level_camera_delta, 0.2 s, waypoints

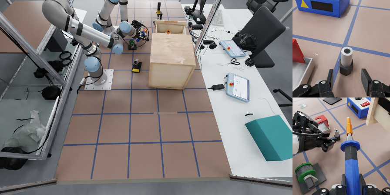R -50 772 1084, 32 72 62, 88 1 -47, 23. L 1 952 1337, 78 58 24, 30 0 -96, 48. Camera 996, 1 88 48, 100 -2 0

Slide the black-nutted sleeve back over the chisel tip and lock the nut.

R500500500500500500478 L526518507500495500501
